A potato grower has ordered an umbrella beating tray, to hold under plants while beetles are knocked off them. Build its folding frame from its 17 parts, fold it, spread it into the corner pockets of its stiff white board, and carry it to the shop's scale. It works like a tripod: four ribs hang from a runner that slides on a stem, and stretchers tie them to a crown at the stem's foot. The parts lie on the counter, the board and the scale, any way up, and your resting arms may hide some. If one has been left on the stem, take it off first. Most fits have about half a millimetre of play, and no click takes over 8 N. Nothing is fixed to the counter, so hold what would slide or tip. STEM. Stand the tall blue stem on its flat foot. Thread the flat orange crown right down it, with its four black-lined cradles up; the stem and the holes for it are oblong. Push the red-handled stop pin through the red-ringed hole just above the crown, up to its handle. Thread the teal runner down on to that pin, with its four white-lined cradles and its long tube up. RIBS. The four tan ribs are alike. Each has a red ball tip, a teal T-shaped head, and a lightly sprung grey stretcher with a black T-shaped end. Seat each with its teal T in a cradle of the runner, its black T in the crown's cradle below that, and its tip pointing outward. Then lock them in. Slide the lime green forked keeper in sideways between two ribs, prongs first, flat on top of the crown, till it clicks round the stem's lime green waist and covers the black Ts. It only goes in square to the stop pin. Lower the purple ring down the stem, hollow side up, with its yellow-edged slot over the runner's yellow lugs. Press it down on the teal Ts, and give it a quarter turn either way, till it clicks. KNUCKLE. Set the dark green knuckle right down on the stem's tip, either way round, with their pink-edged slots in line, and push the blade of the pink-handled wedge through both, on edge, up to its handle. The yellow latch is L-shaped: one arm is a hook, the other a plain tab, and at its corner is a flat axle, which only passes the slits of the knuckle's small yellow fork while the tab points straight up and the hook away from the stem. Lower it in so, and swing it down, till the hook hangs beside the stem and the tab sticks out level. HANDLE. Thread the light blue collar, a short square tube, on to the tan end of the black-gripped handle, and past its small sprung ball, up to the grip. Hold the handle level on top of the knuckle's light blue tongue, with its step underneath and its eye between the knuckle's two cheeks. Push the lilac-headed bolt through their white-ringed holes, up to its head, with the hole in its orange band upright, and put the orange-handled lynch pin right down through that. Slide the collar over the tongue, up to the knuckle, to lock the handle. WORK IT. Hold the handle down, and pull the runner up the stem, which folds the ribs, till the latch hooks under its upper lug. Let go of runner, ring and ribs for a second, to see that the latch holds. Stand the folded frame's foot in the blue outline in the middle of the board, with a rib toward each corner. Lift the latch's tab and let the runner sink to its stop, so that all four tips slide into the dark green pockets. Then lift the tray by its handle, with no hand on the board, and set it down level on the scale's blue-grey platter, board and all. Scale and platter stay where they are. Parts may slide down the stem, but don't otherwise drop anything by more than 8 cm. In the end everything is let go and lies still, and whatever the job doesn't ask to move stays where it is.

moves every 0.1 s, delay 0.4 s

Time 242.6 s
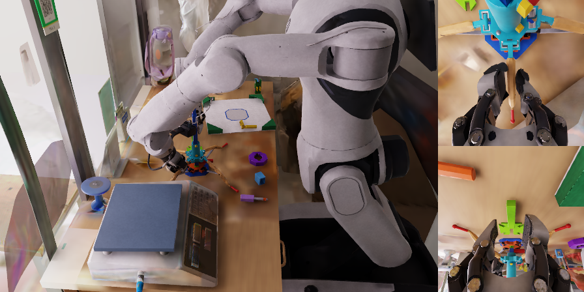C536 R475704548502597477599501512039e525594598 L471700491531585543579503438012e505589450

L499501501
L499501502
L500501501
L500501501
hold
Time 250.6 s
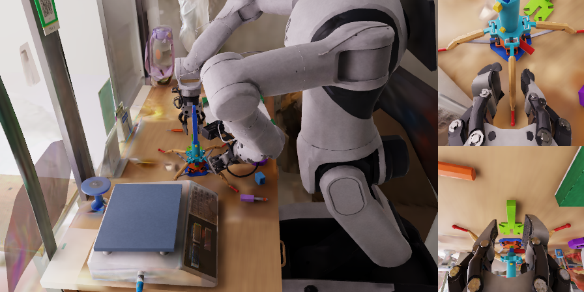C536 R475704548502597477599501512039e525594598 L496695492444566550568501574028e506589420

L497504503
L497505503
L498504503
L499502503500500500473
L501501502500500500473
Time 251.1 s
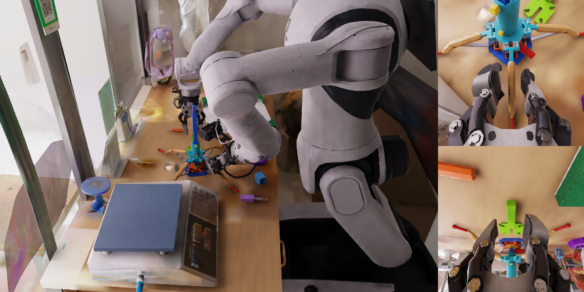C536 R475704548502597477599501512039e525594598 L494698494444566550568501574028e505590423

L502500501500500500485
L502500501500500500490
L501500501500500500490
L502500501501500500490
hold
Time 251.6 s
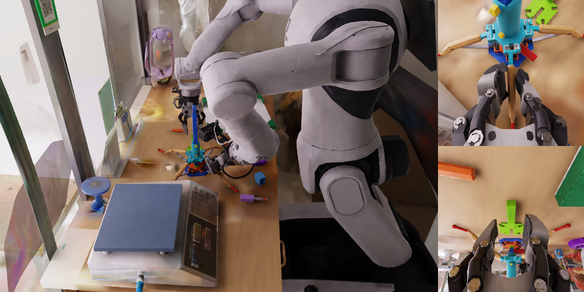C536 R475704548502597477599501512039e525594598 L493699495444566550568502574012e505591424

Le499499504
Le499498504
hold
hold
L500498499
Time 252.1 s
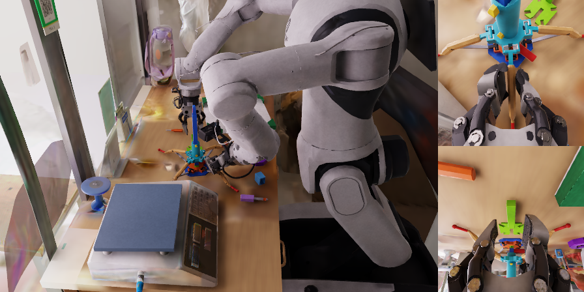C536 R475704548502597477599501512039e525594598 L493699495444566550567501574012e505591424

L500496500
L500494500
L499493500
L497495502498496498490
L495497503497493496490
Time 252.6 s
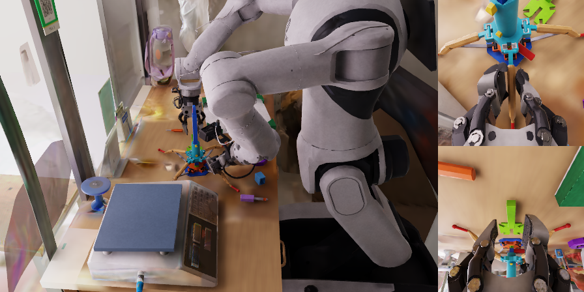C536 R475704548502597477599501512039e525594598 L494698495444566550568501574012e505590425

L496496507498493496490
L496497507497493496490e497494513
L498498505498496498490e498494512
L497497504
L498499500
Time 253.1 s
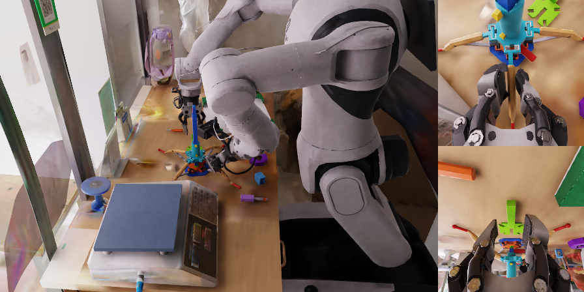C536 R475704548502597477599501512039e525594598 L493697495444570544563501578012e505589425

L498499501
L498499501
L498499501
hold
hold
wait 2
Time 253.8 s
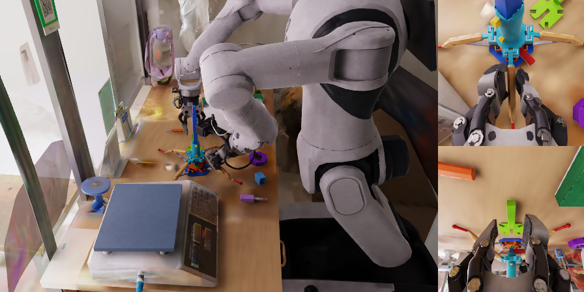C536 R475704548502597477599501512039e525594598 L493697496444573540559501581012e504587428

L500501500500501500506
L500502500
L500504499
L501504500
L502504500e499497508
L502504500e499496510
L500502500
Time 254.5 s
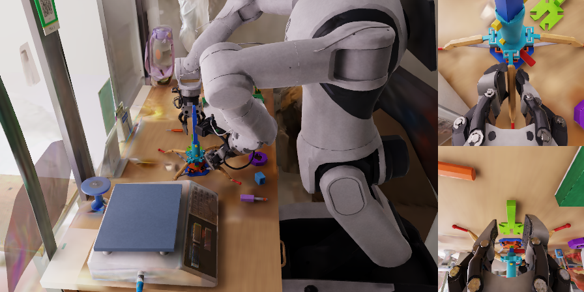C536 R475704548502597477599501512039e525594598 L492697497444572540559502580012e504587429

L501501501
L501500502
L502500502
L502501502
L502501503e499497508
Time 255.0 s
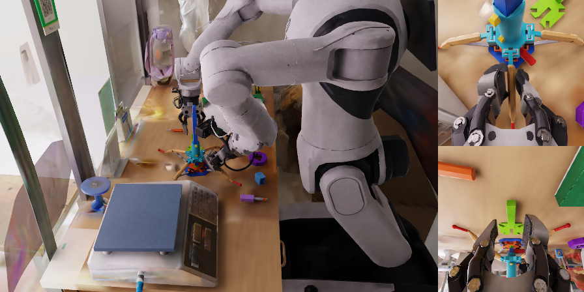C536 R475704548502597477599501512039e525594598 L493698497444573540559502580012e504587431

L502501502e499497509
L502501502
L501502500
L500501499
L500501498
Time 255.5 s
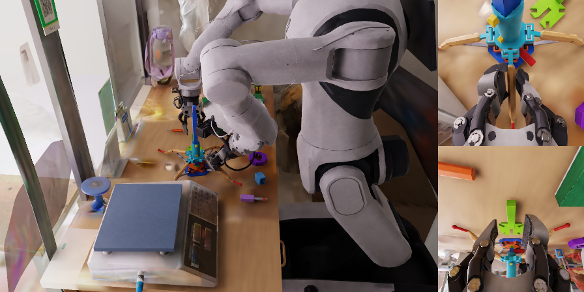C536 R475704548502597477599501512039e525594598 L493698497444573540559502581012e504587433

L499501498
L499501497
L498501497
L499501497e499496505
L499501498e500496505
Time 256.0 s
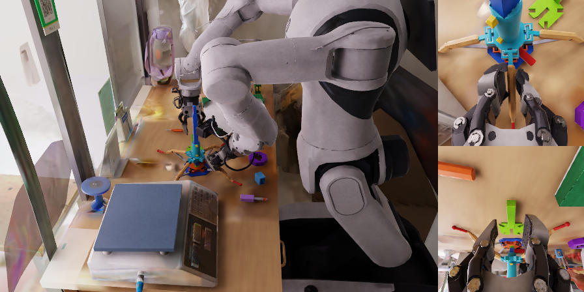C536 R475704548502597477599501512039e525594598 L493699497444572540560502580012e504586434

hold
hold
hold
hold
L501501499501501502490
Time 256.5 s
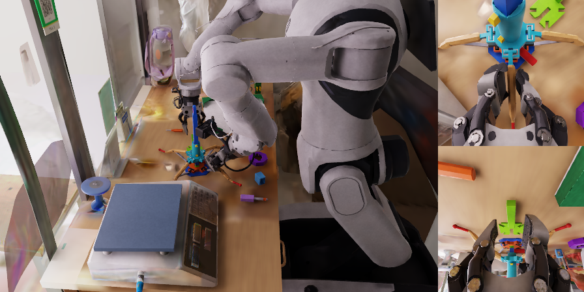C536 R475704548502597477599501512039e525594598 L493699497444572540560501580012e503586435

L502501500502502503490
L503502501
L502502501
L502501502
L502501502
L502502502
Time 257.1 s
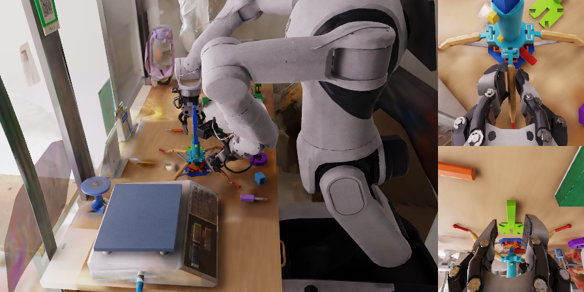C536 R475704548502597477599501512039e525594598 L493699497443570542561502579012e504587435

L501502501
L501502501
L501501501
L502501501
L502501501
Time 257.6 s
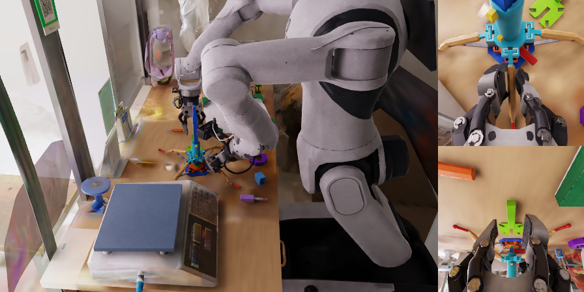C536 R475704548502597477599501512039e525594598 L493700497443570542561502579012e504587435

L502501501
L502501501
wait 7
L501501501500500500514
hold
L501500501500500500496
L499499500500500500490
L499499500500500500494
hold
hold
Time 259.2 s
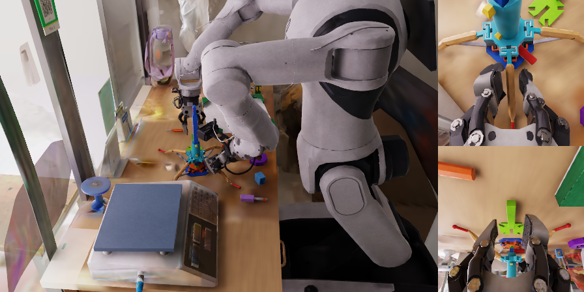C536 R475704548502597477599501512039e525594598 L493700497443570543561502579020e504588435

hold
L500499500501500500508
L500499500501500500508
L500500500500499500505
hold
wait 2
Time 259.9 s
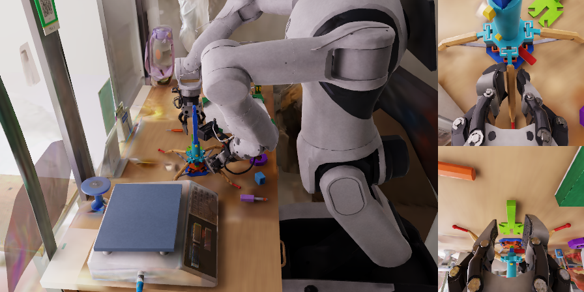C536 R475704548502597477599501512039e525594598 L493700497443570543561501579017e504588435

L505495497500500500505
L509490493500500500505
L514482488
L518477484
L512485490
L504496496e500494501
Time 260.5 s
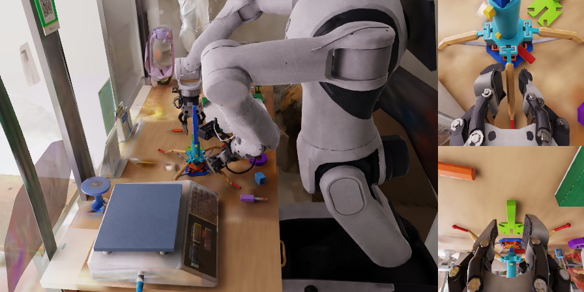C536 R475704548502597477599501512039e525594598 L494699497443570543561501579022e504587434

hold
hold
hold
hold
R501503501500500500490 L503487497500504500509
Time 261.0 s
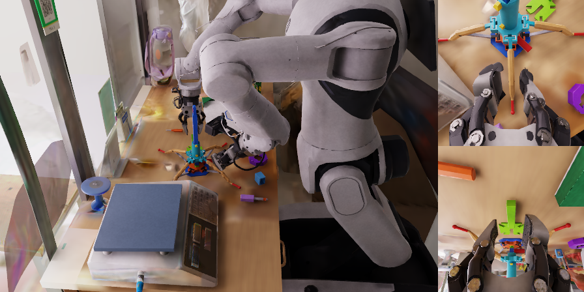C536 R475704548502597477599501512039e525594598 L499692492443570543560501580024e503583430

R501507501500500500490 L506474494500508500509
R501508501500500499494 L502466492500511500505
R501508501 L498464491499512500500
R500507501 L495465491499511501500
R501508502 L488467493500514501500
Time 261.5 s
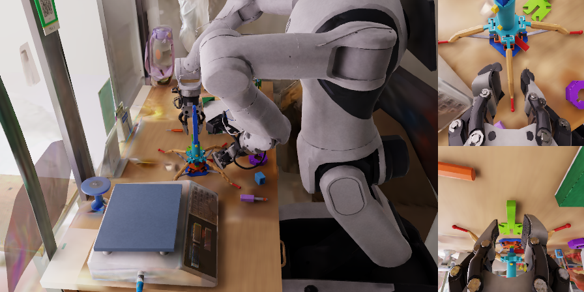C536 R475705548502597477599501512033e525594598 L501689492445570545564501577029e504578430

R501508502e496499495 L482468495499516501500
R502506501e496497495 L482479494499510502500
R500502501501500500469 L479485500500511502500
R499500500500500501469 L476487504499516500500
R499500501500500501483 L468489508499516502500
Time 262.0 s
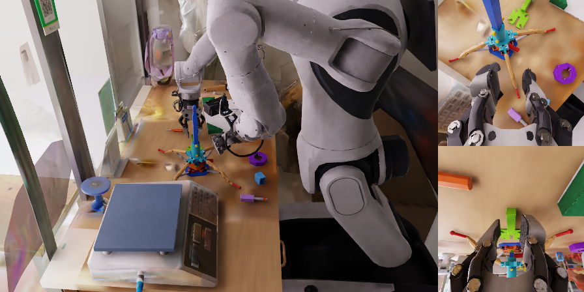C536 R475708548503597477599500512030e525596596 L501672489459570558581499559032e508554429

R500500501500500500487 L471495510499514503500
R500500501500500500487 L479499509500511501500
R500500501500500500487 L486502509500508501500
Re497495496 L490505509499506501500
Re496494496 L494505509500506500500
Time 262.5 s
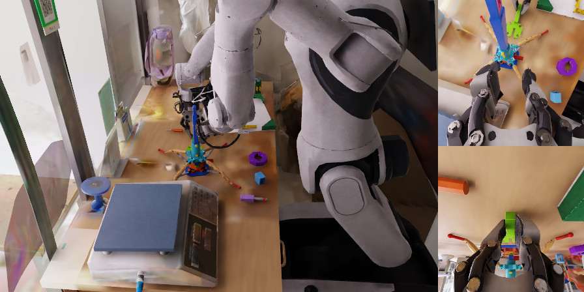C536 R476710548503597477599500512014e524595595 L490665492475570567593500535032e513543432

L495503508500505500500e496507501
L496503506500504500500
L496502506501503500500
L496502505500503500500
L497502506500503500500
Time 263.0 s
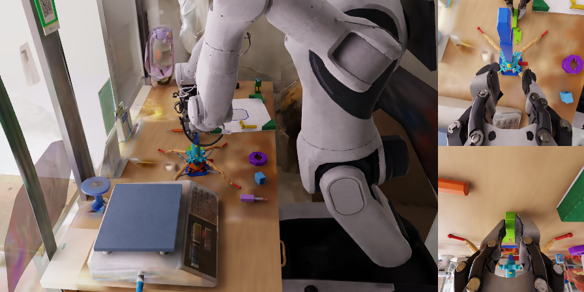C536 R476710549503597477599500513014e523594594 L485666496484570569598501522032e512545436

L497502506500503500500
L498502504
Re497496497 L499501502
Re497496497
hold
